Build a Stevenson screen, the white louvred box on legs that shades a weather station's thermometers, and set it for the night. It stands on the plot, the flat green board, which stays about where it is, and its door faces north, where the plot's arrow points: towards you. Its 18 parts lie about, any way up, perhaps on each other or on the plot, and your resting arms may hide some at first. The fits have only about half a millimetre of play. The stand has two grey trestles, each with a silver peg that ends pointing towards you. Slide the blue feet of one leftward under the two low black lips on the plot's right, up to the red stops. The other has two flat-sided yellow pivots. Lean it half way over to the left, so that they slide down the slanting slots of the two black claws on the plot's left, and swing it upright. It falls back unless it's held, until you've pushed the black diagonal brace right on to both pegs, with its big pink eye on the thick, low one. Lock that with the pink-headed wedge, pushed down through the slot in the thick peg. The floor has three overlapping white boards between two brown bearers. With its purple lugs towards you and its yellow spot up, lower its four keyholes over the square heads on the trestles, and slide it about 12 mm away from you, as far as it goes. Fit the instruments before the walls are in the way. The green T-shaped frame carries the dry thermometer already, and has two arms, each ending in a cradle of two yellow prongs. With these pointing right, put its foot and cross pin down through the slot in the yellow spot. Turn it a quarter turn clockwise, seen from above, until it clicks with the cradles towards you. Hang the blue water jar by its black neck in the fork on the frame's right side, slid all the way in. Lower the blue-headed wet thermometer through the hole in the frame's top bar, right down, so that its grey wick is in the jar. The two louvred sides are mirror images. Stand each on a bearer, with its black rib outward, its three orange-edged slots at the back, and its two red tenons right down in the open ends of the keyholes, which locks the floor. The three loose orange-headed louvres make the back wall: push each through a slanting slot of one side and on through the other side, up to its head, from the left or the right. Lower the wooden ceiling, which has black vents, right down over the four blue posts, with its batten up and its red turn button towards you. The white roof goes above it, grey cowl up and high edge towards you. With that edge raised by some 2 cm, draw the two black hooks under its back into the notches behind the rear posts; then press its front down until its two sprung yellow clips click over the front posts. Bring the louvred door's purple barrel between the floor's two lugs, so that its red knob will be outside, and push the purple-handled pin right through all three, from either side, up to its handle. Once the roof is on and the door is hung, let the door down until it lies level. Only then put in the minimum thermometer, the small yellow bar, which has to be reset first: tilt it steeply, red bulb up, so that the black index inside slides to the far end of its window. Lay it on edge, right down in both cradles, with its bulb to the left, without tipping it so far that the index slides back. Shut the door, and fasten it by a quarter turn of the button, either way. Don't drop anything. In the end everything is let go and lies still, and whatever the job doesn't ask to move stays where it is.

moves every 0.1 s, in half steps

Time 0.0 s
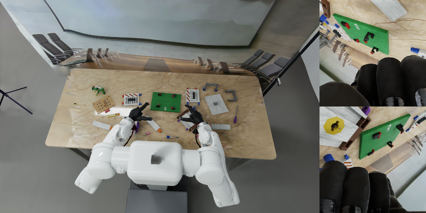C562 R536798386409531527466480408097e576763264 L473801391585552502487516598103e402765281

R500456500 L498452500500500500494
R502412500 L498404500500500500494
R516394491500496496500 L476386501498504504493
R527402480498492492500 L456398498494506506495
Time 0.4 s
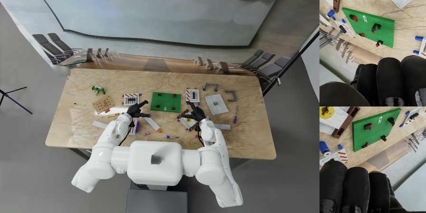C562 R538782385409533524468478408097e580760263 L470785389585553499489520597093e397762283

R545412472495490488485 L428408504493508510489
R556422465493486486485 L416418501489510513491
R566426460493486484485 L402422503487510515487
R568426460493486482491 L402424503487510515490
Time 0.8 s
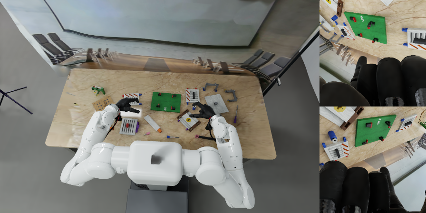C562 R548766377410542513475475406074e590752261 L454769388580558485495531595073e386753288

R570426458493484482487 L400424505487510517487
R570426460493484482490 L398424506485510517491
R572426462493486482487 L398424506487510517488
R572426460491486482491 L398424506487510515491
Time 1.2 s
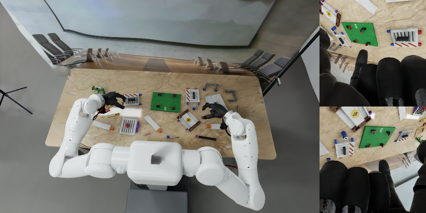C562 R560753369414551500484472406055e596745261 L437757387573562472500541591054e377743295

R572426460491488484488 L400424503485510515488
R572424462493488484490 L398424506485508515491
R570422464493486484486 L400424505485508515488
R570422464493486484491 L400426503485510515491
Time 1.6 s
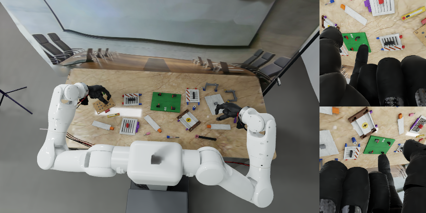C562 R575737358422560484492465407032e603738266 L416741386563564456504554584032e369726303

R543452480497492490500 L438454503493504510500
R516482499e508482498 L476482505e490460497
Re504488492 Le494478494
L498504498
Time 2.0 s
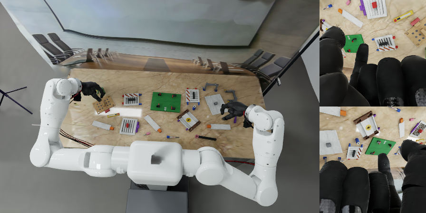C562 R579733357424562482493465407030e606734267 L410736387561565455502555583030e367718304

hold
hold
hold
hold
R513520517507494490500
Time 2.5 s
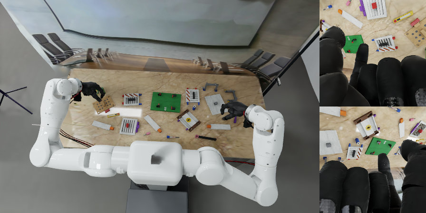C562 R579733358425564483493466406030e606734267 L410737387561565455502555583030e367718304

R526542535513486481500
R517536523507490488500
R517536523507492488500
R524544535513486481500e508484502
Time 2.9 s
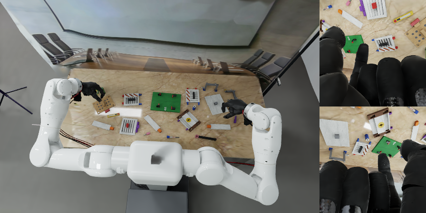C562 R584741364435574483498476403030e607733268 L410737387561565455502555583030e367718304

R515536525507490488500e508484502
R517538523505490488500
R526546535511486481500
R519536523507492488500
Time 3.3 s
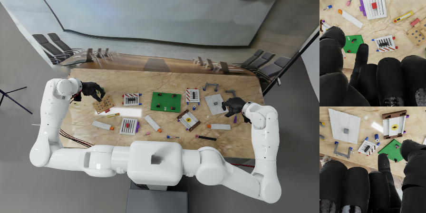C562 R589749370445582484503483402030e608730269 L410737387561565455502555583030e367718304

R517534525507490488500
R526544537513486481500
R517534525507490488500
R515534525507492488500
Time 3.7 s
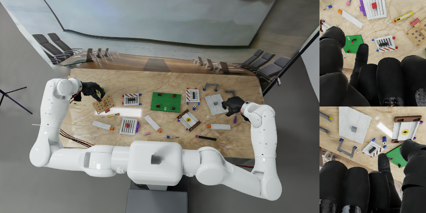C562 R593756376456588486509489401030e609730271 L410737387561565455502555583030e367718304

R522542539513488481500
R513532525507490490500
R510530530507494490500
R515538547513494481500
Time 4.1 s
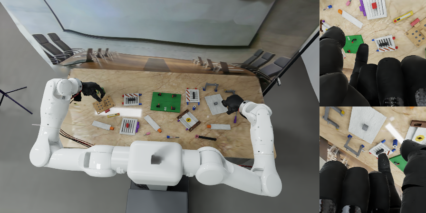C562 R597763384467594491515496401030e610730274 L410737387561565455502555583030e367718304

R506530528505494490500
R500526532505498490500
R503532552511500483500
R499536552509498485500
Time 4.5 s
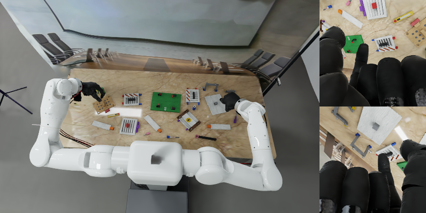C562 R598768391475597496516500401030e611729278 L410737387561565455502555583030e367718304

R495534554507502486500e514472541
R491532561507506486500e509482548
R485532561507506486500
R488518539506502492500
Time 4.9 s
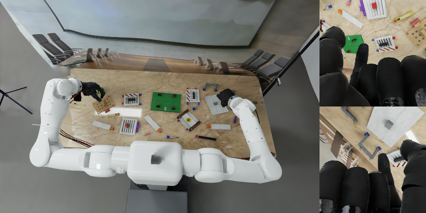C562 R597776403486599503513505401030e611728288 L410737387561565455502555583030e367718304

R486516541506502494500
R491522559507506488500
R480530567509508487500
R484514543508504494500
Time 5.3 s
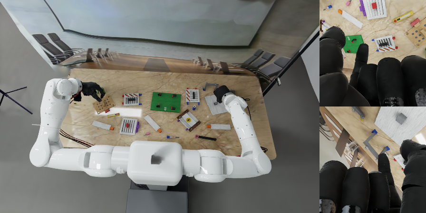C562 R595780414494599508509509401030e607737296 L410737387561565455502555583030e367718304

R486516541506504494500
R491522557507508488500
R478532565507508488500
R484518543506504494500
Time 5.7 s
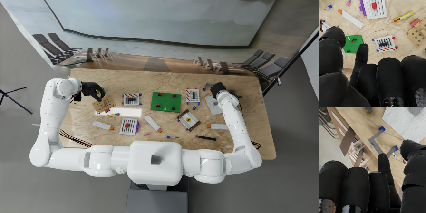C562 R593785424503599513506513401030e601744304 L410737387561565455502555583030e367718304

R486516543506504494500
R491520559509508487500
R478530565509506487500
R484518541506502494500
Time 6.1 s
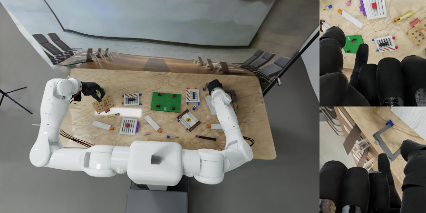C562 R591790434511598518503518402030e594748312 L410737387561565455502555583030e367718304

R486516543506504494500
R491520559507508488500
R477528561507506488500
R486518541506504492500
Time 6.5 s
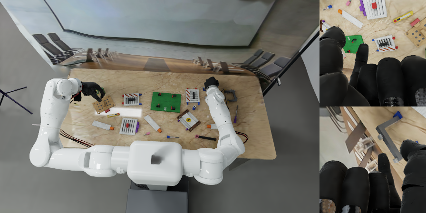C562 R589795444519596522500523403030e587750321 L410737387561565455502555583030e367718304

R490512535504504494500
R494510536506504494500
R488510535504502494500
R491510527504502494500
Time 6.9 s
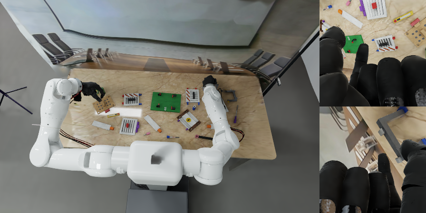C562 R588797450524594524498525403030e582750326 L410737387561565455502555583030e367718304

R491506523504502496500
R493506518
R495502516502500496500
R495500516504502496500
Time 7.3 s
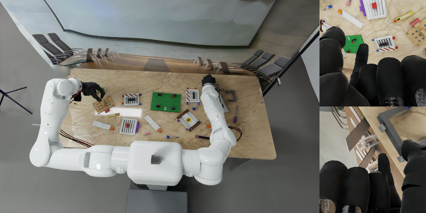C562 R588799453527593525497527404030e578750330 L410737387561565455502555583030e367718304

R493502516
R491502517502500496500
R495498512
R494498506
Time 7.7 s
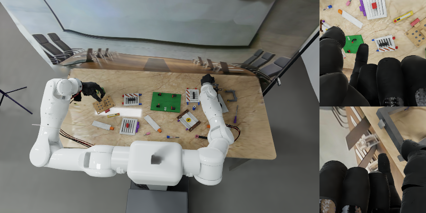C562 R587800455528592526497527404030e576750332 L410737387561565455502555583030e367718304

R498494504
R496494504
R496494504
R496496504
R496496502
R496496502
R496496504
R498496502
R498496502
R496496502
R498496502
R498496502
R498496502
R498496502
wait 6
R505526512
R511550521502500502500
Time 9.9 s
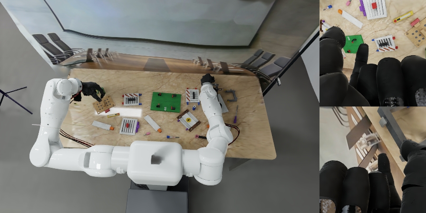C562 R587802458528592527498529404030e574749334 L410737387561565455502555583030e367718304

R509550516
R510534507
R502520506500500500491
R496514504498500500491
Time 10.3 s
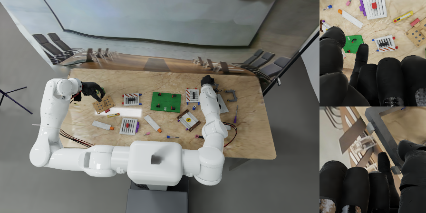C562 R589808460528592527497529404023e568747340 L410737387561565455502555583030e367718304

R492512504498498500492
R490508505500498500495
R494506500500500500485
R496504500500500500487
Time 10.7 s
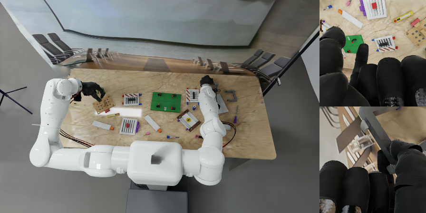C562 R588810460528592527498529404011e566746341 L410737387561565455502555583030e367718304

R498502500500500500493
R498502500500500500494
R498502500500500500494
R498484500
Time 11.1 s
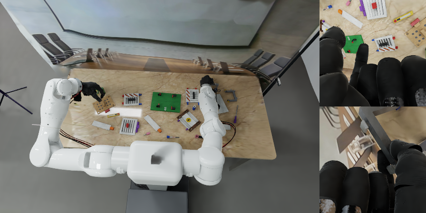C562 R588809460528592527498529404011e566746341 L410737387561565455502555583030e367718304

R498466500
R498460500
R498462498
R498478498
